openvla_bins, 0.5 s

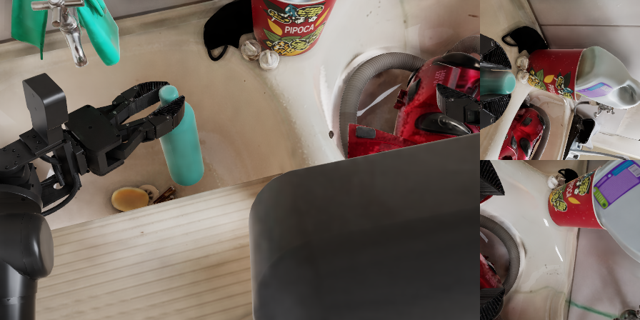R 327 -128 725, -41 -41 81, 87 -45 21, 105. L -104 -91 730, 72 -49 49, 69 60 -41, 29. Camera 751, 0 -41 -91

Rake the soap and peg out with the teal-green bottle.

128 128 128 128 128 128 255 190 117 66 144 135 148 0
